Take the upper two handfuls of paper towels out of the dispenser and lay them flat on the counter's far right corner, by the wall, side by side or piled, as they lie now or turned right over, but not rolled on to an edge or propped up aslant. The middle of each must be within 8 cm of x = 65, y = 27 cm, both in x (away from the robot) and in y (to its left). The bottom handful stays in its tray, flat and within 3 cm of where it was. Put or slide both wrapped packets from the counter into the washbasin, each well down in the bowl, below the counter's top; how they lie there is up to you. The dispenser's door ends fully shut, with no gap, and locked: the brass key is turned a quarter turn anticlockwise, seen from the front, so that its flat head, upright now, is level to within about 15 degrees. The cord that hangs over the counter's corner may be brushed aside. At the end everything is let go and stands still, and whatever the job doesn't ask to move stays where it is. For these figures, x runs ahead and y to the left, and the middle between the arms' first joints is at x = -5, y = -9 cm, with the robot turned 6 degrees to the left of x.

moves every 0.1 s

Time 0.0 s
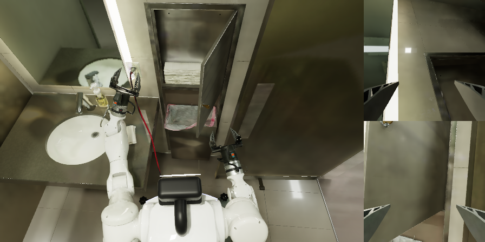C555 R541719388479480596598493520084e565742240 L432673444535426557593520469085e423736324

L506504502499498504500
L512507504499497508500
L518512505498495513495
L521515506497494516500
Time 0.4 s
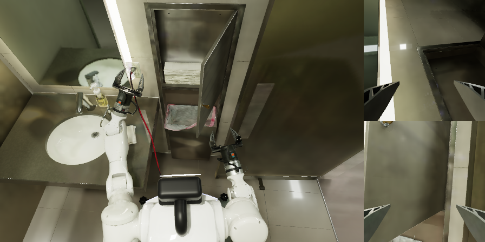C555 R541719388479480596598493520084e565742240 L437676447542433561591532474082e422737323

L523516506497494517495
L523516506497493517500
L524515506497493517495
L524515506498494517500
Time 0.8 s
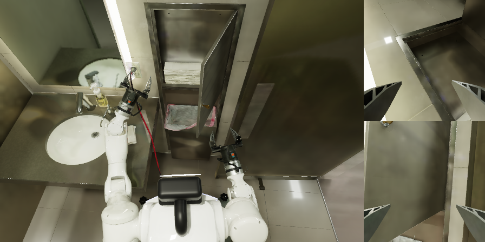C555 R541719388479480596598493520084e565742240 L447683450550448569582553480076e420738320

L524515506498494517495
L523516506497494517500
L524515505497494517495
L524515506498494517500
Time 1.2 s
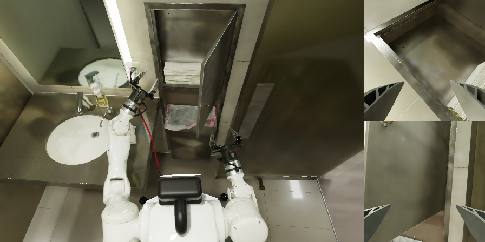C555 R541719388479480596598493520084e565742240 L456690454554465577569571484071e419738319

L525514506498494517495
L524514506497494517500
L524511505498494516495
L524511506498494517500
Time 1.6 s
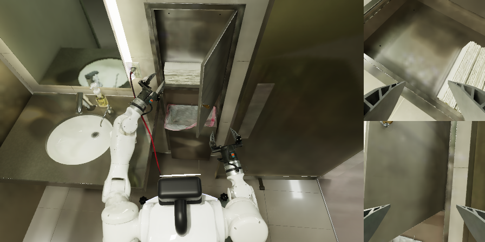C555 R541719388479480596598493520084e565742240 L466697458552483583551585486065e419738320

L525512506498494517495
L526510505499494517500
L527512508498494516500
L529512511498495516500
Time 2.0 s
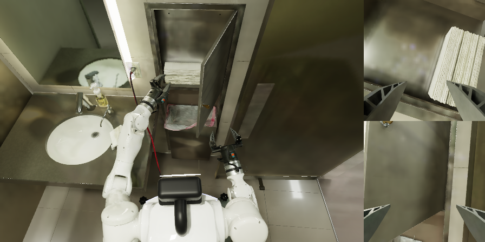C555 R541719388479480596598493520084e565742240 L475704461546499589530594486061e421735323

L528510515498496515500
L526510519498495514500
L524510522498495512500
L525509523498497511500
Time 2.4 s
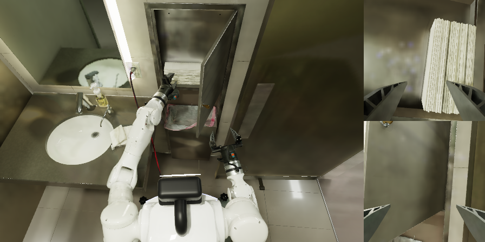C555 R541719388479480596598493520084e565742240 L484710470538511592512598483061e426730331

L521508522499497510500
L518505519499497508500
L515505516499498506500
L509501509500499503500
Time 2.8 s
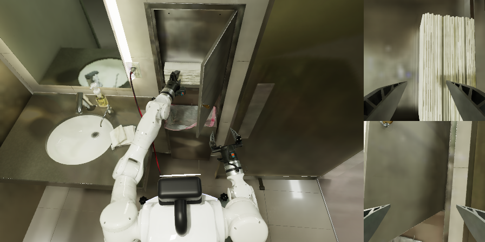C555 R541719388479480596598493520084e565742240 L490713477533517593502598482061e433724337

L507501507500499503500
L506503508499499504500
L508502508499499503500
L506501507500499502500
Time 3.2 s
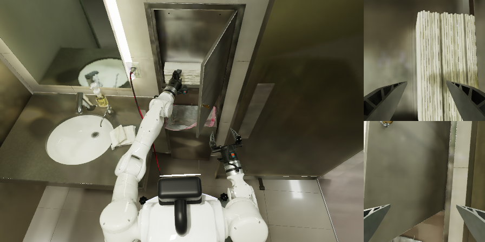C555 R541719388479480596598493520084e565742240 L492714480531519593498598481061e436721339

L506501505500499502500
L505502505500499503500
L506501506
L505501505500499502500
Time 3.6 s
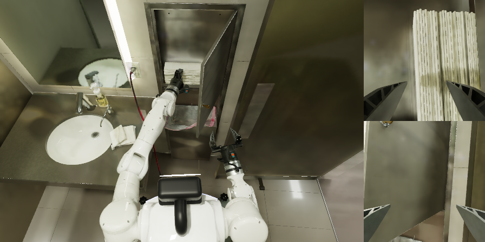C555 R541719388479480596598493520084e565742240 L493715482529520594495598481061e439719341

L504500503
L503499501
hold
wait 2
L501499502500499500500
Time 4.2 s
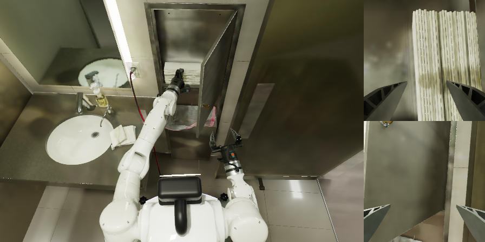C555 R541719388479480596598493520084e565742240 L494715483528520594494598480061e440718341

L501498505500498500500
L502496507500497500500
L502496507
L503497507500498500500
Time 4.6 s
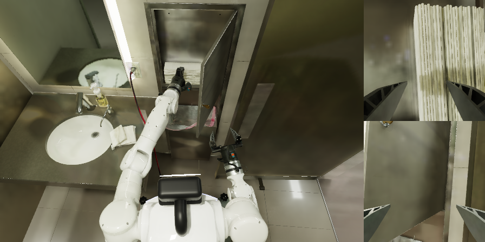C555 R541719388479480596598493520084e565742240 L494715486525521595495598480061e443715343

L502499507
L502499507
L502499507500499500500
L501499507
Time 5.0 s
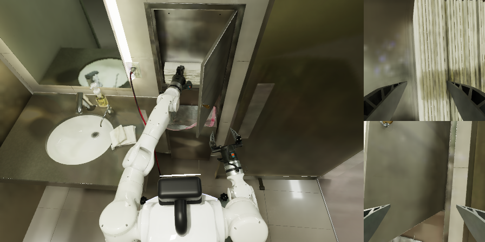C555 R541719388479480596598493520084e565742240 L494715489523521595495598480061e446712344

L502498507500498499500
L501498507
L503499507
L502499507
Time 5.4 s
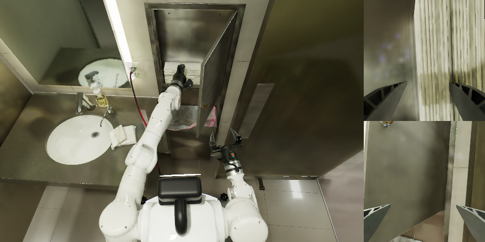C555 R541719388479480596598493520084e565742240 L495715491522521595496598480061e450708345

L501498507
L502498508
L502498508
L500500504500500500460
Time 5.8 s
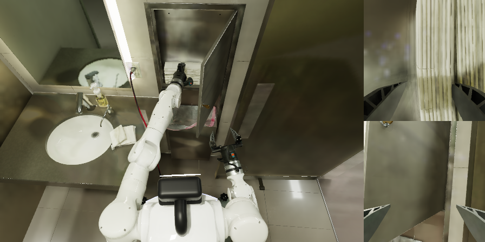C555 R541719388479480596598493520084e565742240 L495715494522521595496598479054e454703346

L500499501500500500460
L500496501501500500460
L500495501501500500462
L501496500501501500464
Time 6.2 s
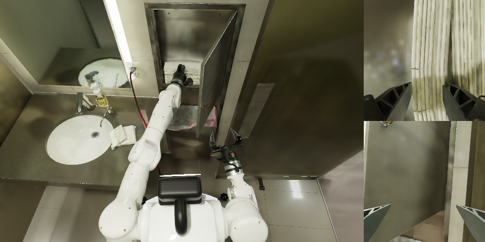C555 R541719388479480596598493520084e565742240 L495715494522521595496598479036e454702346

L501496500501501500465
L501497500500500500465
hold
hold
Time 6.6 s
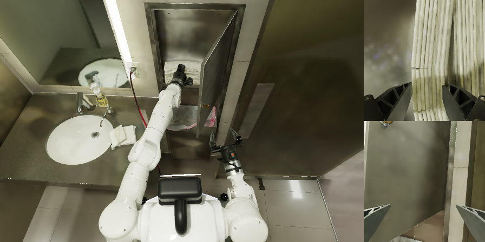C555 R541719388479480596598493520084e565742240 L495715494522521595495598479036e453703346

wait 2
L499498492
L498496483
L495498474
L492502468
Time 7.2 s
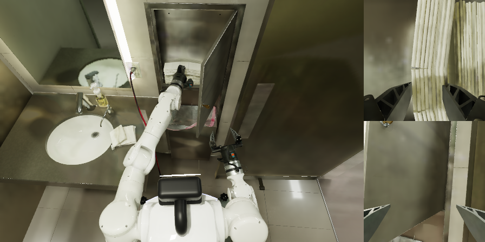C555 R541719388479480596598493520084e565742240 L495711487522521595496598480036e446712344

L491501465
L491500465
L489500466
L487499467
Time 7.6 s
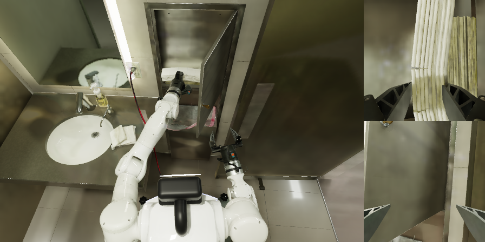C555 R541719388479480596598493520084e565742240 L492709473522521595496598480036e435722338

L484499468499501501490
L483499468
L480498469498501501490
L481499469
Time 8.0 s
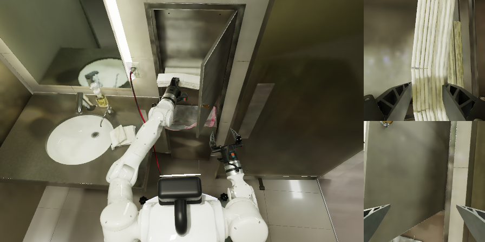C555 R541719388479480596598493520084e565742240 L487707460524523594494597478036e425727333

L478498470499500501490
L478500470498501501490
L474501473
L472502475498500502490
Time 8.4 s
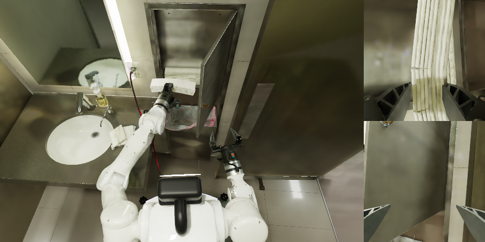C555 R541719388479480596598493520084e565742240 L479706448525525594493597476036e415729326

L469506478497501503490
L468506481498501502490
L464508485498500502490
L464511487497501503490
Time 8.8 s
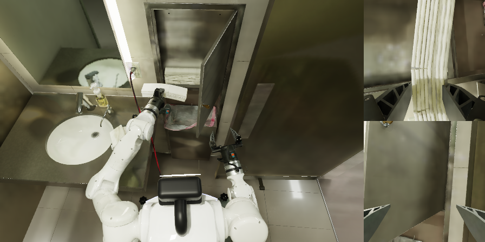C555 R541719388479480596598493520084e565742240 L467707440526528592490596474036e405729318

L462512492498500503490
L461513494498500503490
L463515495497501503490
L462513496497500503490
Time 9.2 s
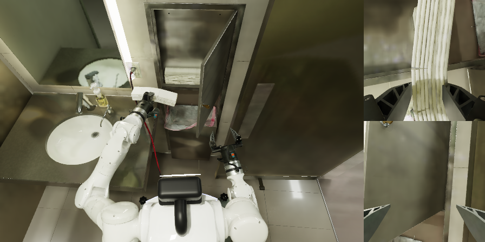C555 R541719388479480596598493520084e565742240 L454711437527531591485595472036e396728310

L461513497498500503490
L461514497498500503490
L460516496497500503490
L461515496497500503490
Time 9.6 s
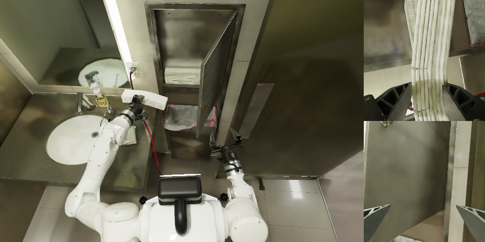C555 R541719388479480596598493520084e565742240 L440715435528534590482594470036e390725302

L460514497497500503490
L461515496497500503490
L461514496497500503490
L461515496497500503490
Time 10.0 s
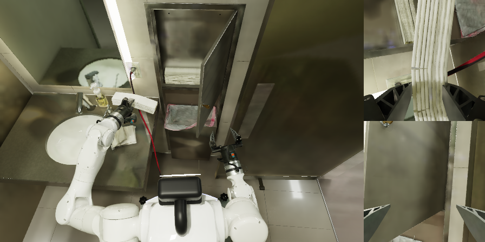C555 R541719388479480596598493520084e565742240 L426719433528538588478592468036e385721296

L460514497497500503490
L461514496497500503490
L461513496498500503490
L462514496498500503490
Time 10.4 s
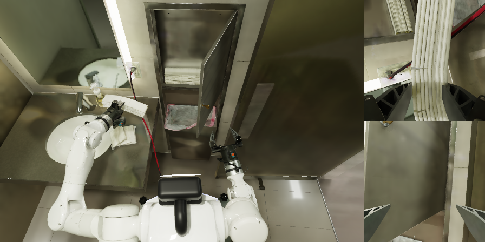C555 R541719388479480596598493520084e565742240 L412723432528541587473590466036e382718291

L461515496497500503490
L462515497497500503490
L464517503497499502490
L467519508497500502490
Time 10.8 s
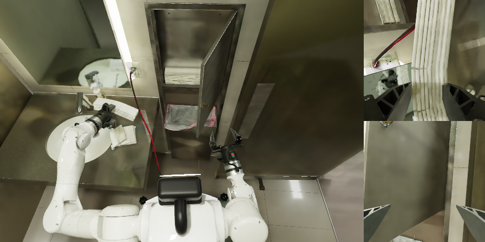C555 R541719388479480596598493520084e565742240 L399730431527546585469588463036e380715290

L478520517497500502490
L488519524
L503517528
L509515529499500500490
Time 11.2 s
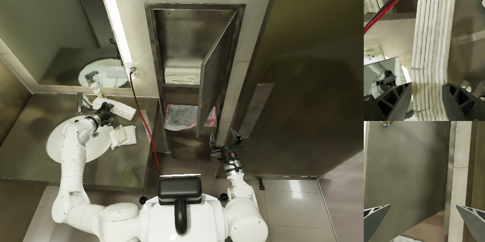C555 R541719388479480596598493520084e565742240 L394739440526549583468586460036e384718299

L515513529
L517511529
L518512529500499498490
L518513529
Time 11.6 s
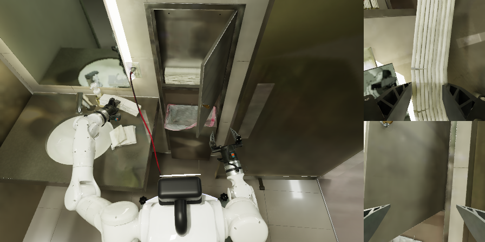C555 R541719388479480596598493520084e565742240 L400744452525549583468586459036e391721311

L518514528
L518514528499500499490
L518518526498499497490
L518519524498498495490
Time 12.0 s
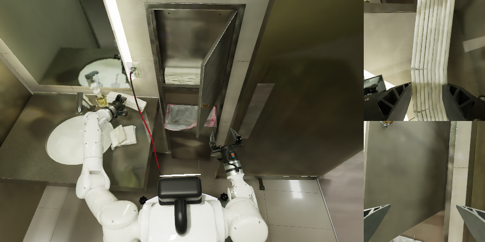C555 R541719388479480596598493520084e565742240 L406751463526550583471586458036e399721321

L511513513499498497490
L509513510498498497490
L507516511498498496490
L510518510497498495490
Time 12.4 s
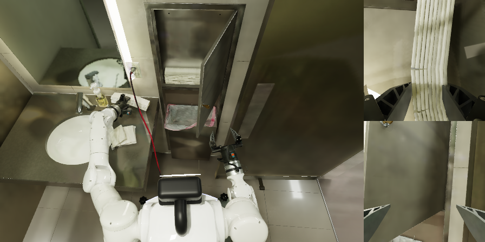C555 R541719388479480596598493520084e565742240 L410757468526550582476586455036e405720326

L506511506498499497490
L505508505499499498490
L504509505499499497490
L505510504498499497490
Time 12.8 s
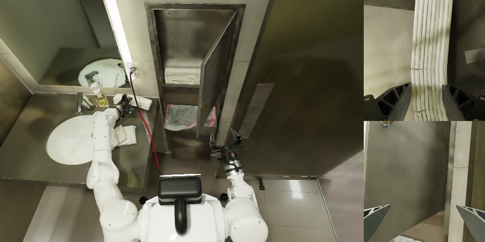C555 R541719388479480596598493520084e565742240 L412761470526551582480586453036e408719329

L504508503
L504507503499499498490
L504508503
L503508503498499498490
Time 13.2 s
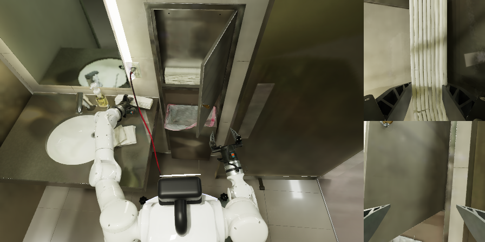C555 R541719388479480596598493520084e565742240 L413764471527551582483586452035e410718332

L503507502
L503504501
L502503500
L500503499
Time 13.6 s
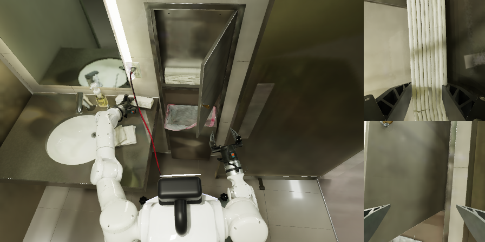C555 R541719388479480596598493520084e565742240 L413764472527551582484586451035e411717333

L500503499
L500503499
L500503499
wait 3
L501500500500500500516
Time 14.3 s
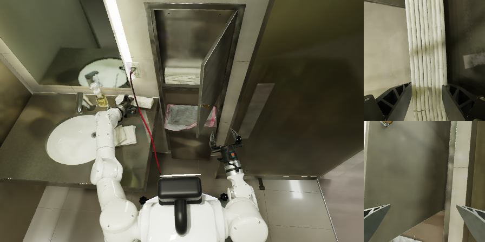C555 R541719388479480596598493520084e565742240 L413765472527552581484586451036e412717333

L501499501500500500516
L500496499500500500517
L499494498500500500506
L494488489
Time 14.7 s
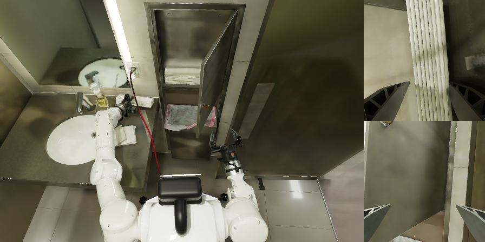C555 R541719388479480596598493520084e565742240 L415762471527551581484586451054e410719331

L489485479
L491474469504499499510
L495467462508500497510
L499466457508501497511
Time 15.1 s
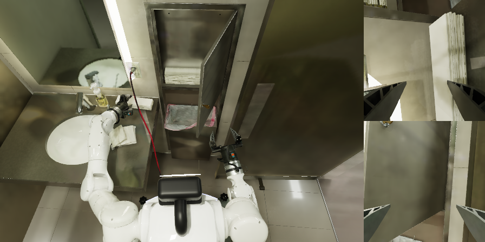C555 R541719388479480596598493520084e565742240 L414748460529543585488590459065e400726317

L497469456507500498507
L503465461507500499500
L507464465507499499500
L513465474505499499500
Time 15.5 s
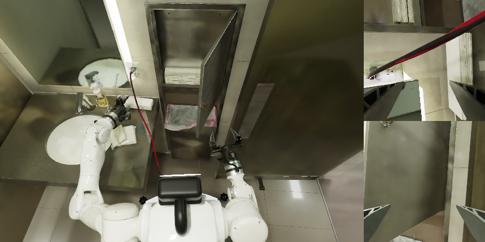C555 R541719388479480596598493520084e565742240 L417732446529533590491595469070e393729302

L515469480503498500500
L519470487502498500500
L522471491502498500500
L527476498502498499500
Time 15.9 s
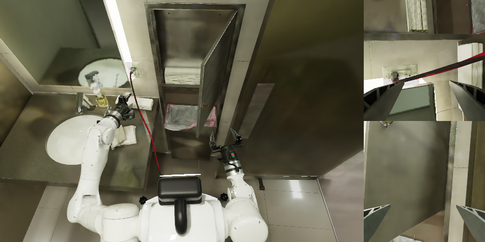C555 R541719388479480596598493520084e565742240 L424720442526530592492595471070e392729300

L533480502
L535489507501500500500
L534493511
L535500512501501499500
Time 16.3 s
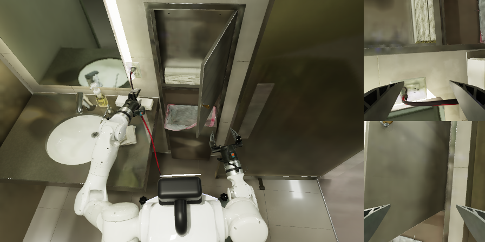C555 R541719388479480596598493520084e565742240 L437717445526528592492596473070e397731307

L533503514
L532505515501500499500
L533504515
L533505514501501499500
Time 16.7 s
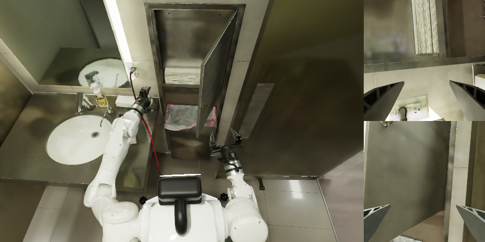C555 R541719388479480596598493520084e565742240 L450719452526527593493596474070e405733314

L533504514
L532505515501500499500
L533504515
L533505514501501499500
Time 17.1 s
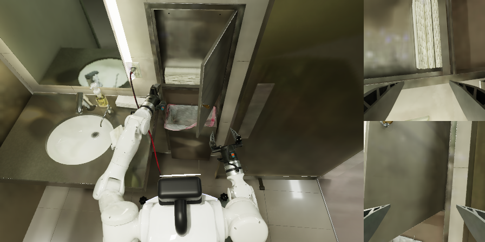C555 R541719388479480596598493520084e565742240 L463721458527525593493597476070e413734320

L532504514
L531506514501500499500
L532505515
L533506515501501500500
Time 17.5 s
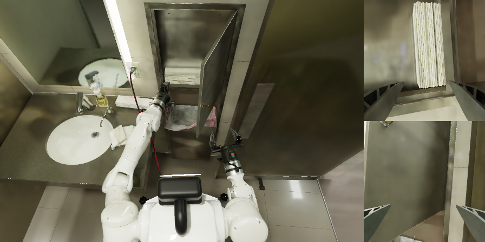C555 R541719388479480596598493520084e565742240 L476723464528523593494597478070e422733326

L532504515
L532505514501501499500
L532505515
L519504509
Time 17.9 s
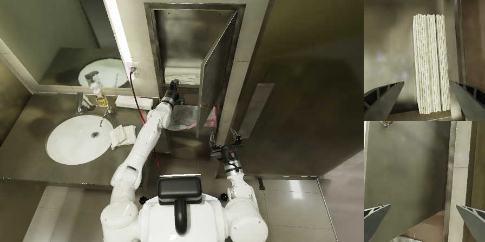C555 R541719388479480596598493520084e565742240 L488725470529521593494598480070e431731331

L513502512
L510503517
L513504516
L508501509
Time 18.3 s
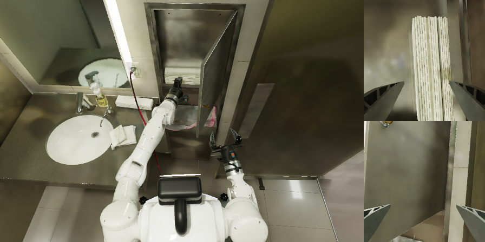C555 R541719388479480596598493520084e565742240 L492726475529521593495598480070e436728335

L504501509
L503502511
L503502510
L502500508
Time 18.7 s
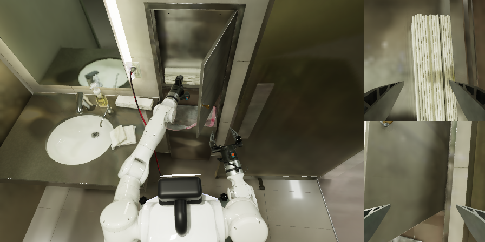C555 R541719388479480596598493520084e565742240 L493726479529521593494598480070e439725337

L501501507
L501501507
L502502507
L502501507
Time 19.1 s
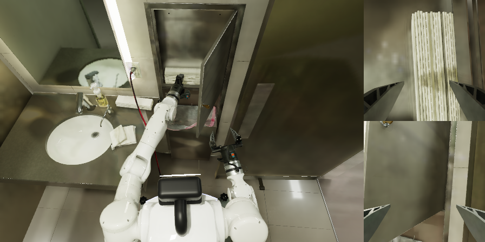C555 R541719388479480596598493520084e565742240 L494726482529521593494598480070e441723339

L501501504
hold
hold
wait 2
L500501503501499500500
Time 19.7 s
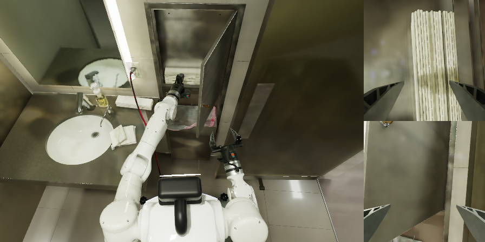C555 R541719388479480596598493520084e565742240 L494726483529521594495598480070e442721340

L501501506501497500500
L501501507500496500500
L502499506
L501498507500498500500
